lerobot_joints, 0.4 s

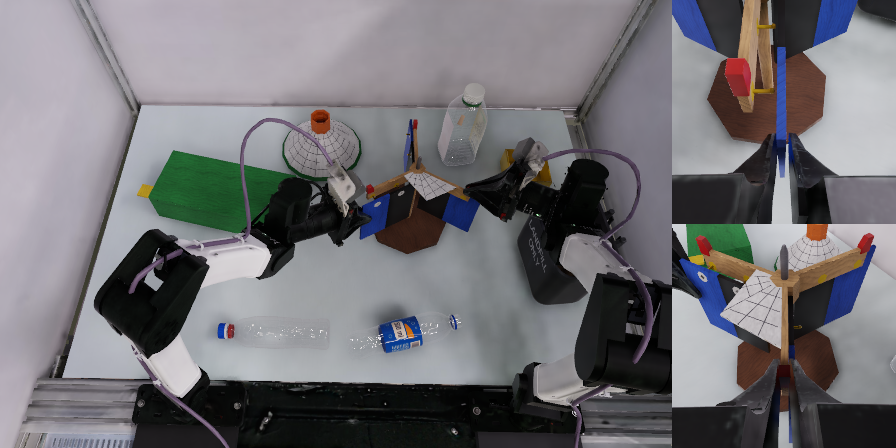R joints -10 85 42 26 -68 -15, 366 -211 202, 51 86 -10, 86 -51 0, 8. L joints -34 97 46 35 25 6, 341 -14 146, 48 -84 -24, -87 -49 0, 5. Camera -180 27 983, 51 2 -86, 2 -100 -1
{"right_j1.pos": -9.7, "right_j2.pos": 84.6, "right_j3.pos": 42.4, "right_j4.pos": 25.9, "right_j5.pos": -68.5, "right_j6.pos": -14.7, "right_grip.pos": 9, "left_j1.pos": -34.4, "left_j2.pos": 96.9, "left_j3.pos": 45.7, "left_j4.pos": 35.2, "left_j5.pos": 24.9, "left_j6.pos": 6.3, "left_grip.pos": 5}

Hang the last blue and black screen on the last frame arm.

{"right_j1.pos": -9.7, "right_j2.pos": 84.6, "right_j3.pos": 42.4, "right_j4.pos": 25.9, "right_j5.pos": -68.5, "right_j6.pos": -14.7, "right_grip.pos": 0, "left_j1.pos": -34.2, "left_j2.pos": 96.7, "left_j3.pos": 45.7, "left_j4.pos": 35.4, "left_j5.pos": 25.4, "left_j6.pos": 6.8, "left_grip.pos": 0}
